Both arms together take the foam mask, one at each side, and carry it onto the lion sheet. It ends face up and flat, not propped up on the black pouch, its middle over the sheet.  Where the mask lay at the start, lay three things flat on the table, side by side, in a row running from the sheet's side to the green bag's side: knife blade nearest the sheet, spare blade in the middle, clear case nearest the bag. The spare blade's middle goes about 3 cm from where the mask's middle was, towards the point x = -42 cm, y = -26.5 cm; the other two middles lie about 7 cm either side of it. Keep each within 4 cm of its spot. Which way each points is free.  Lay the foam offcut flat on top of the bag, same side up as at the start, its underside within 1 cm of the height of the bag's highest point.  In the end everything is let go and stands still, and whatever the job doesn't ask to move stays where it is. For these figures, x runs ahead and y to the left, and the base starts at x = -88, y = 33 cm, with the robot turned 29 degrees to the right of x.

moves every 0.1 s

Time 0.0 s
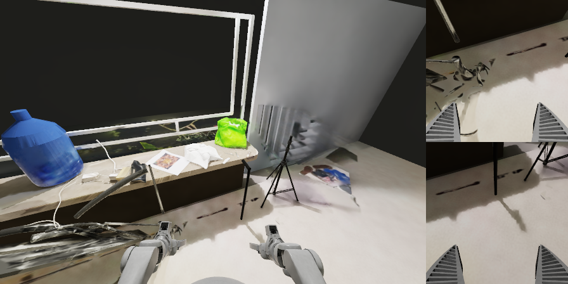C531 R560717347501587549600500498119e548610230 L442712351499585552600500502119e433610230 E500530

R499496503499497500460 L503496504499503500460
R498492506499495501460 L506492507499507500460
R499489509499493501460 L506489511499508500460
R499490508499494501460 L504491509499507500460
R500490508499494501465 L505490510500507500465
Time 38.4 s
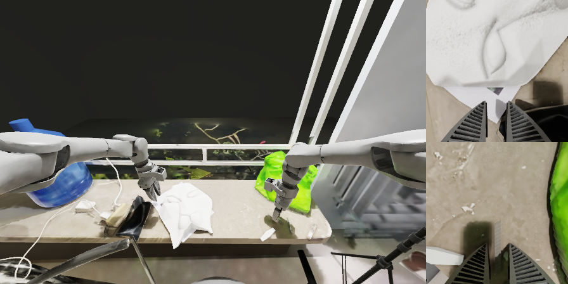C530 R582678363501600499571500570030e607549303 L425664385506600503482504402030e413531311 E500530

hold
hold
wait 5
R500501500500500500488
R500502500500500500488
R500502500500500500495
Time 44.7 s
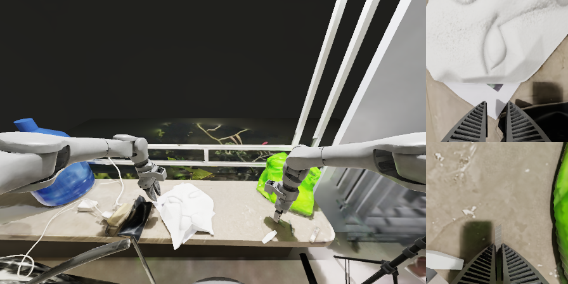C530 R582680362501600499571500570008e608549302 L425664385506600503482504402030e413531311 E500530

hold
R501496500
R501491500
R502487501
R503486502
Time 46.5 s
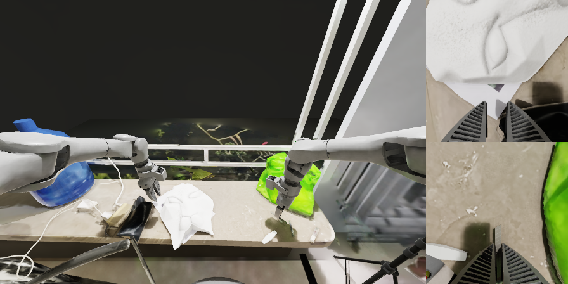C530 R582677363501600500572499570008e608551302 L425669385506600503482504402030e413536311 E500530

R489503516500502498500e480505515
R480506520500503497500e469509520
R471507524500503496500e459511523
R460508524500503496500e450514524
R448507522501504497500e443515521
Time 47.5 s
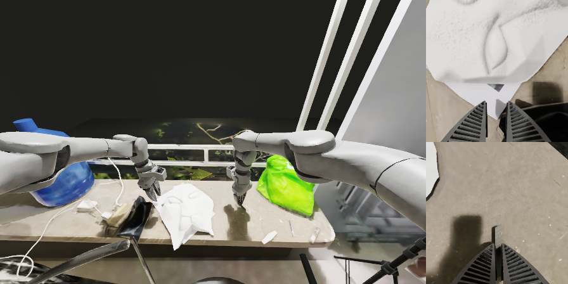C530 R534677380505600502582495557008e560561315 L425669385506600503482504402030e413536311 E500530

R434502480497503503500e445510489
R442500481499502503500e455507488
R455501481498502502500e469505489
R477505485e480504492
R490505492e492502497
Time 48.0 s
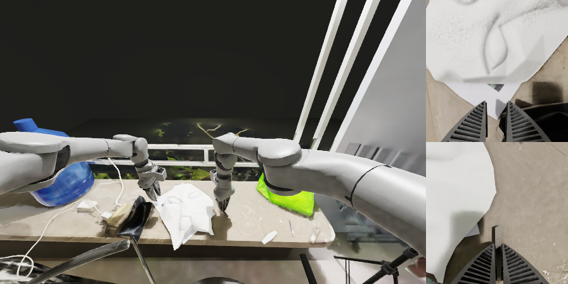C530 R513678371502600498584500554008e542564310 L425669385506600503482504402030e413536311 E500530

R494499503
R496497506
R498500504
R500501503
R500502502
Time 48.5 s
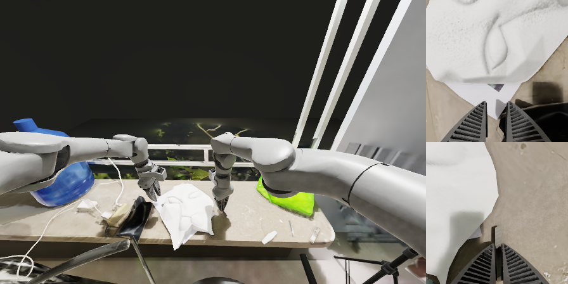C530 R512677372501600499584499554008e540563310 L425669385506600503482504402030e413536311 E500530

R500502501e504500502
R500502500e504500503
R500500502
R498499502
hold
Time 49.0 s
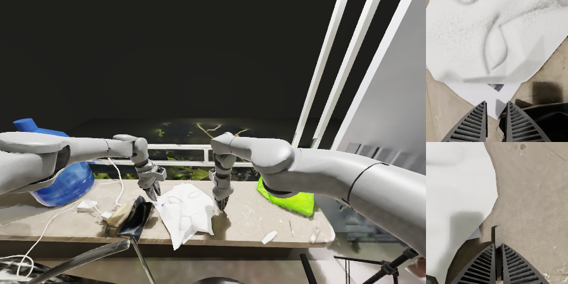C530 R512677372501600500584499554008e541563310 L425669385506600503482504402030e413536311 E500530

hold
hold
hold
hold
R500504500
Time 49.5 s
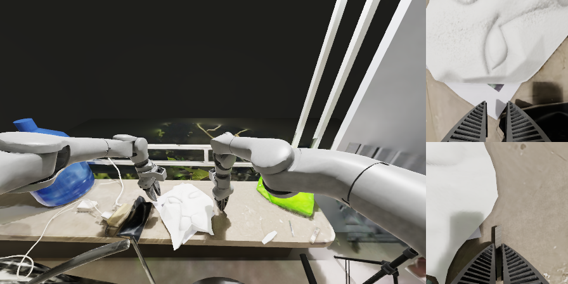C530 R512677372501600500584499554008e541563310 L425669385506600503482504402030e413536311 E500530

R500506500
R500508499
R501509498
R501509498
R501508498
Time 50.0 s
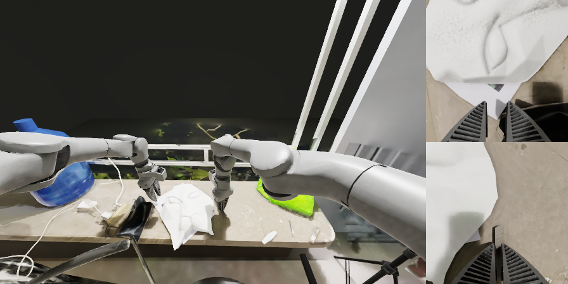C530 R512679373501600501584499555008e540565309 L425669385506600503482504402030e413536311 E500530

R501507498
R501507498
R501507498
R502506499
R503506499
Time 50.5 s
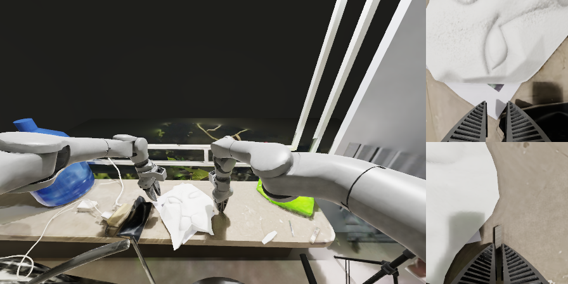C530 R512680373500600501584499555008e540565309 L425669385506600503482504402030e413536311 E500530

R502506499
R502507499
R502507499
R502506499
R502506499
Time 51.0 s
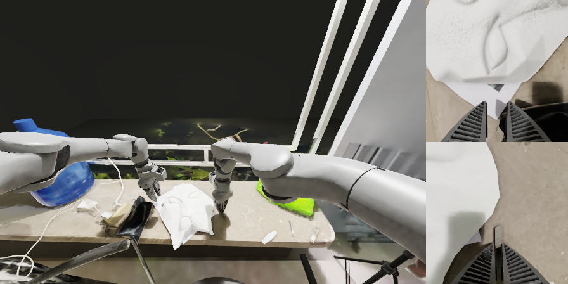C530 R511682372500600501584499555008e540566308 L425669385506600503482504402030e413536311 E500530

R502507500
R502507499
R502506499
R502506499
R502505499e496504497
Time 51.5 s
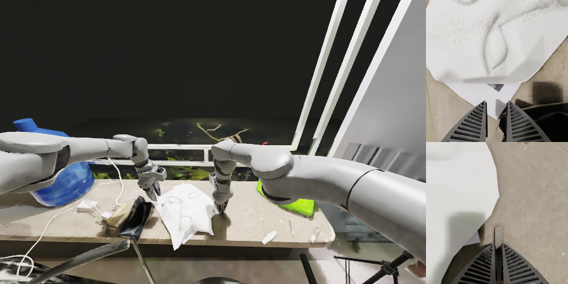C530 R512683372500600501584499555008e540567308 L425669385506600503482504402030e413536311 E500530

R501504499
R501503500
R501502500
R501502500
hold
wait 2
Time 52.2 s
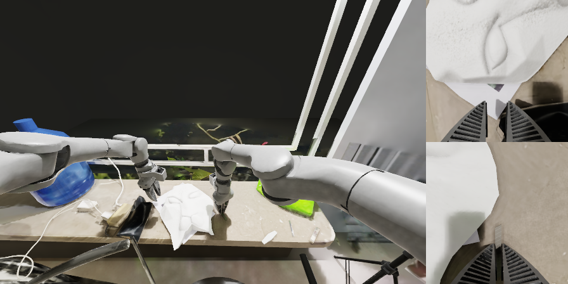C530 R512684372500600501584499554008e540567308 L425669385506600503482504402030e413536311 E500530

R500501500500500500522
R500500500500500500522
R500494500500500500513
R500488500
R499484500
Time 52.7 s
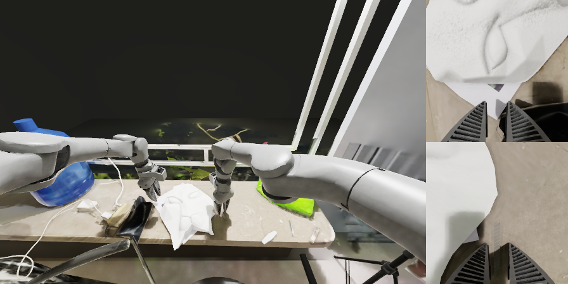C530 R512681372501600501584499554029e541566309 L425669385506600503482504402030e413536311 E500530

R498483499e542480523
R500483500e546479524
R510485503e532488514
R509494502
R506501498
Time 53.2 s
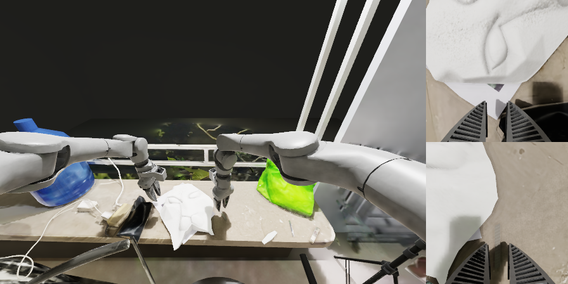C530 R512676373500600502584499554029e552560314 L425669385506600503482504402030e413536311 E500530

R501502497
R501501497
R501501496
R500501497
hold
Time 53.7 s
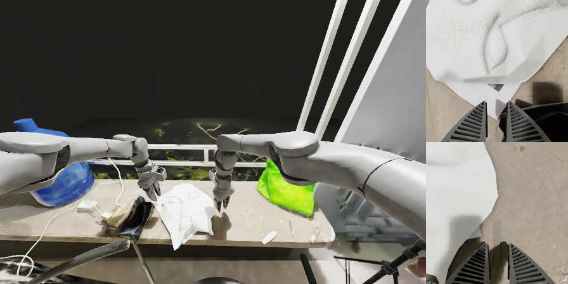C530 R512676372501600501584499554029e553560315 L425669385506600503482504402030e413536311 E500530

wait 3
R505500504e503499502
R523499514502502499500e517494505
R546494530506506498500e537487510
R571493535507510498500e555479510
R593493531506513497500e567472506
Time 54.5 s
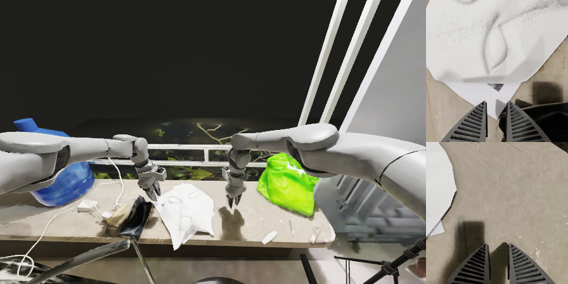C530 R534677378503600505589495546029e569555316 L425669385506600503482504402030e413536311 E500530

R606492519505518498500e573467499
R609493501503522499500e578464489
R608496481501526501500e576465478
R594498465500528503500e570468470
R576500455499528504500e561473464
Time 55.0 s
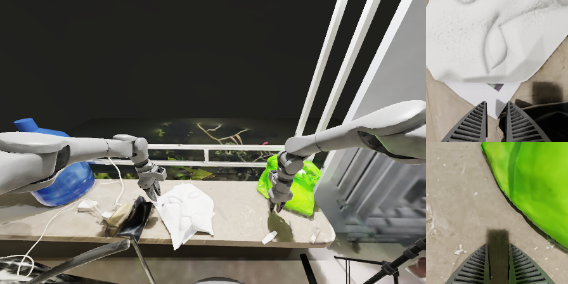C530 R584678366505600502600495506029e604540308 L425669385506600503482504402030e413536311 E500530

R554501453498525504500e548481465
R535502461498520504500e534487470
R519501477500512503500e520492481
R507499494501505501500e509496492
R501497503
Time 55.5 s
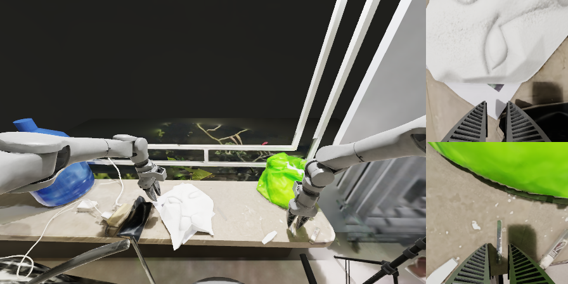C530 R597679351500600498598500482029e617535297 L425669385506600503482504402030e413536311 E500530

R501498505
R501498504
R501498504
R501499504
R500499503
R501500502
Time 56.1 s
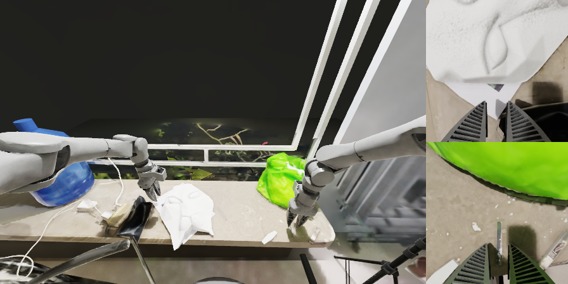C530 R597679351500600499598500482029e617535297 L425669385506600503482504402030e413536311 E500530

hold
hold
hold
R500505500e499503501
R500514498500501500500e498508502
R501518496500502500500e498510502
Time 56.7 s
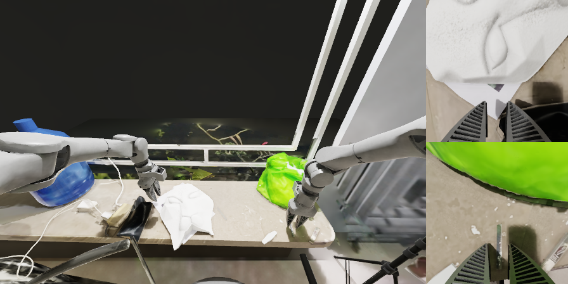C530 R597681352500600500598500480029e617536297 L425669385506600503482504402030e413536311 E500530

R500512495e499507501
R500505496
R499503497
R499503497
R499503497
R499503497
R499502498
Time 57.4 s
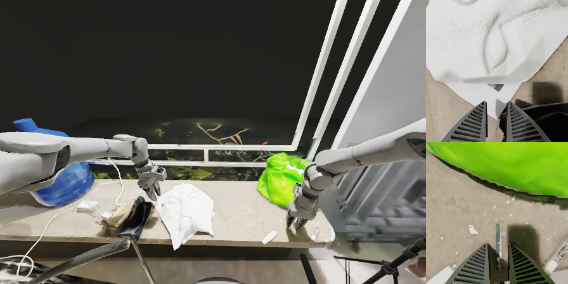C530 R597683351500600499598500480029e617537297 L425669385506600503482504402030e413536311 E500530

hold
hold
hold
R500502500499500500488
R500503500499500500488
R500503499500500500495
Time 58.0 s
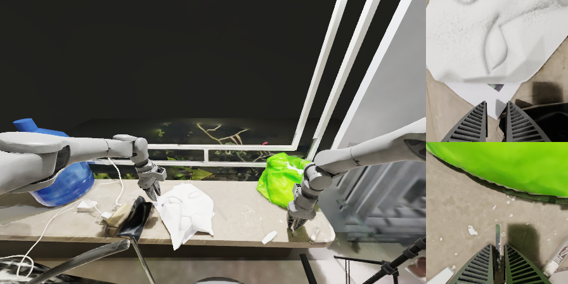C530 R597684351500600499598500479016e616537298 L425669385506600503482504402030e413536311 E500530

R500503499
R501503500
R502503500
R502502501
R502502502
R502501502
R502501502
R502501501
R502501501
R502501502
R502501502
R502501501
R502501501
R502501502
R502501502
R502501501
R502501501
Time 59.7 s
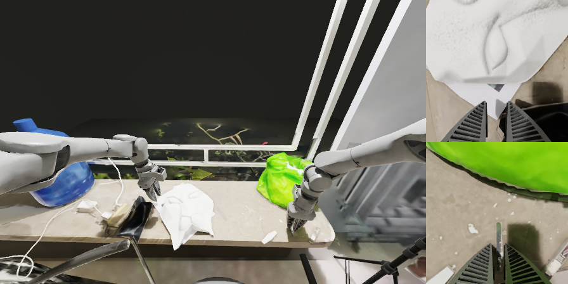C530 R596684351500600499598500479016e616538298 L425669385506600503482504402030e413536311 E500530

R502501502500499500491
R502501502500499500491
R502501500
R501501499
R501501499
hold
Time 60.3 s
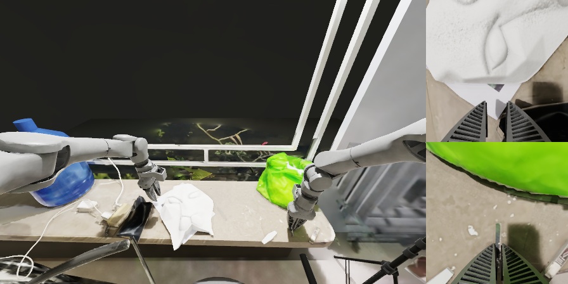C530 R597684351500600499598500480008e616538298 L425669385506600503482504402030e413536311 E500530

R501496499
R501491499
R501487501
R501486502
R501486502
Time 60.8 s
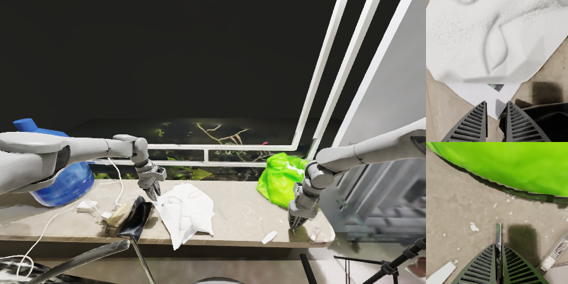C530 R597680351500600499598500481008e617535297 L425669385506600503482504402030e413536311 E500530

R501486502
R500491502
R500496501
R501498501
R501498501
R501498501
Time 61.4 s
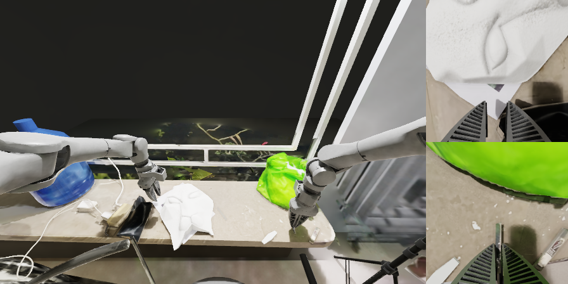C530 R597677351500600499598500481008e618534296 L425669385506600503482504402030e413536311 E500530

hold
hold
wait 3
R498500505500498499500e496501505
R491500518501493498500e488502514
R479499533502485498500e475505526
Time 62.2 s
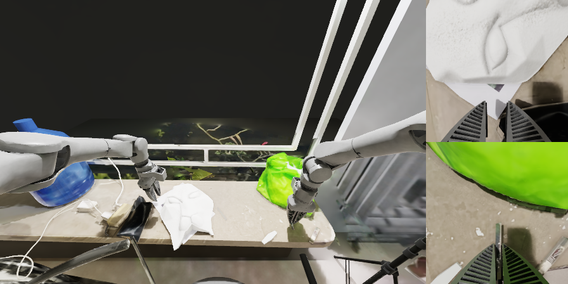C530 R595676356501600501599499487008e614534300 L425669385506600503482504402030e413536311 E500530

R463500542502478498500e462509534
R445501544501474497500e450514538
R427503538500472498500e440520537
R412506526498472499500e433524531
R405508512497474500500e430526524
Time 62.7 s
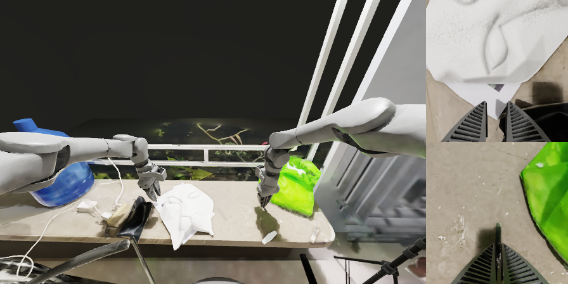C530 R563675377503600504595496532008e589541315 L425669385506600503482504402030e413536311 E500530

R405508499496477501500e433526515
R415507490496481501500e441524507
R432507485496487501500e453519502
R457506486497492501500e471513499
R482504492499496501500e489506499
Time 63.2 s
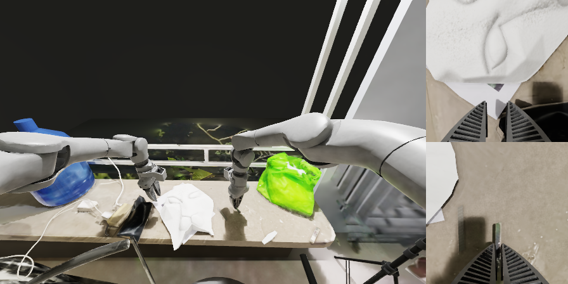C530 R530676374501600500584499554008e565549319 L425669385506600503482504402030e413536311 E500530

R495504495
R499503499
R498502501
R498502501
R498502501
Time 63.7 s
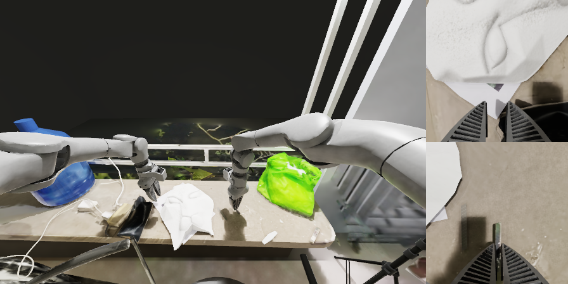C530 R530677374501600500584500554008e566550319 L425669385506600503482504402030e413536311 E500530

R498502500
hold
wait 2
R499508500e493509499
R499521500e487520495
R499524497e486523494
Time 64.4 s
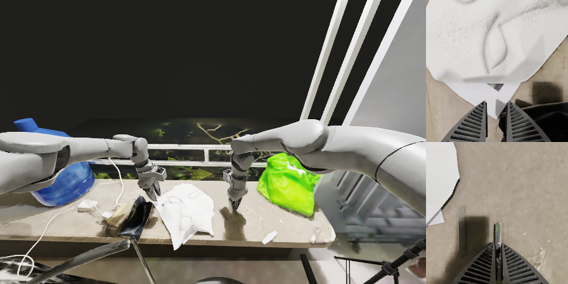C530 R530681374500600500584500554008e564553318 L425669385506600503482504402030e413536311 E500530

R500515496e490514496
R499506497
hold
R502501499
R503501499
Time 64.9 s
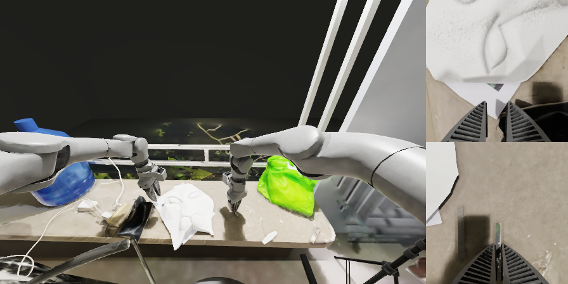C530 R529684374500600500584500554008e562556317 L425669385506600503482504402030e413536311 E500530

R503501499
R502501499
hold
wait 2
R500500499499500499529
R500500499499500499529
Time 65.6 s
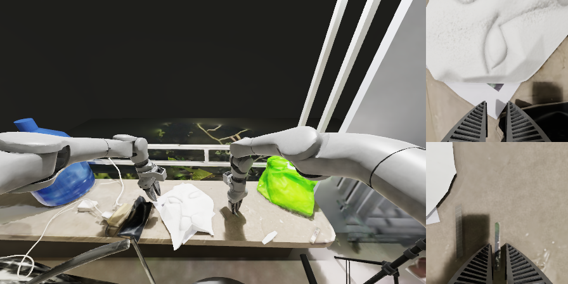C530 R530683374501600499584500554027e562556317 L425669385506600503482504402030e413536311 E500530

R499495499500500500516
R500489499
R498482506
R498481507
R498482505
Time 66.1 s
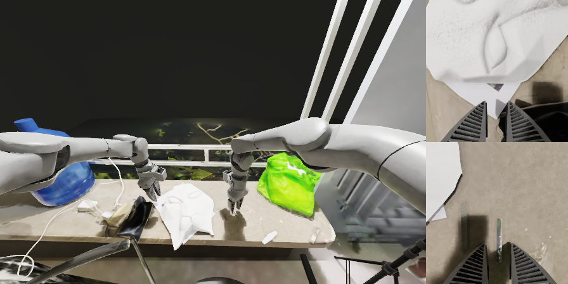C530 R530679372501600499584500555035e565551318 L425669385506600503482504402030e413536311 E500530

R499482504
R500482504
R500482504
R499482503
R499482503
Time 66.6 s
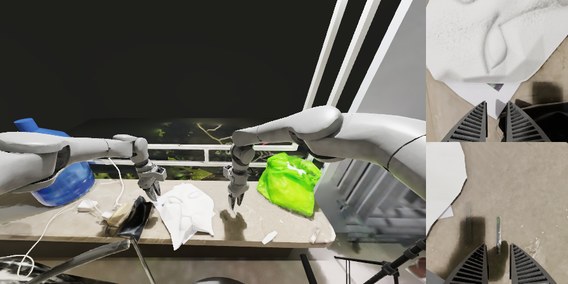C530 R530671373501600499584500555035e568546319 L425669385506600503482504402030e413536311 E500530

R499488504
R499494504
R499497503
R498498503
R498498503
R498498503
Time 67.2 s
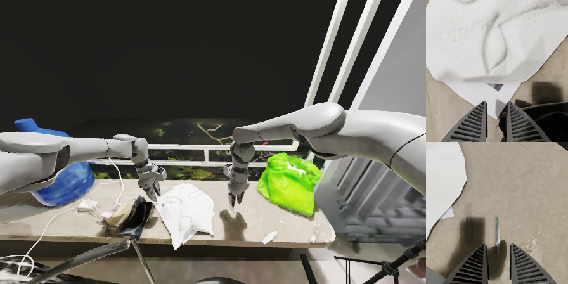C530 R530669373501600499584500554035e569544320 L425669385506600503482504402030e413536311 E500530

R498499501
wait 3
R502501501500501500500e502501500
R508503502500504501500e510502500
R518508503500509503500e521504498
R527513503501513504500e532507495
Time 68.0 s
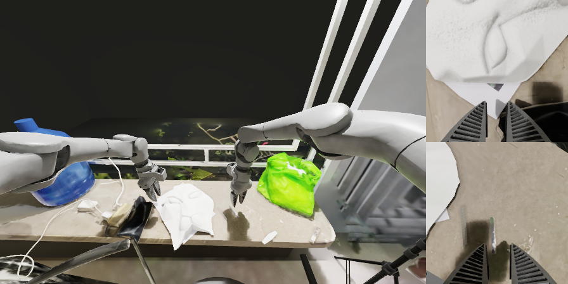C530 R534670375498600500588502547035e574545319 L425669385506600503482504402030e413536311 E500530

R536516503501517504500e540509492
R545517502501521505500e546510487
R555517501501524504500e551511482
R564516497501527503500e553511476
R572516492500530502500e555510470
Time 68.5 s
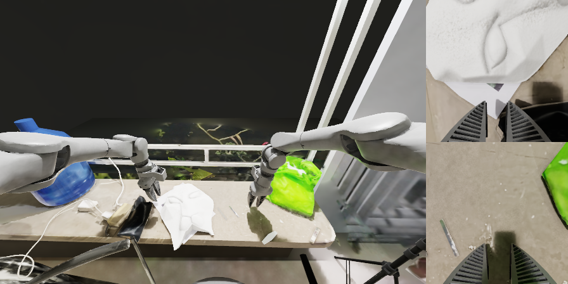C530 R558676376492600505599508509035e597549310 L425669385506600503482504402030e413536311 E500530

R578514485500532501500e554510464
R582512478499532500500e552508458
R583510469497532499500e547507455
R581508463496532498500e541505453
R576506457496530498500e536503452
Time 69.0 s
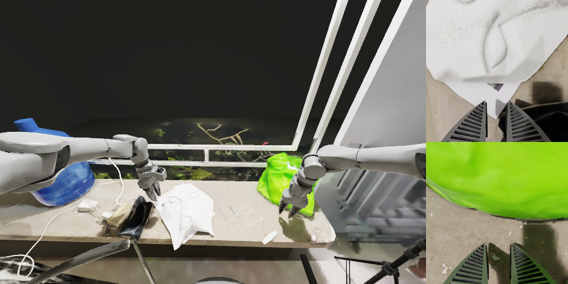C530 R596678363495600505589507455035e619551290 L425669385506600503482504402030e413536311 E500530

R569503454496527498500e530501454
R559501455495524498500e523500458
R547500460495520498500e516500466
R534501466496514498500e511500474
R520502477498509499500e507500483
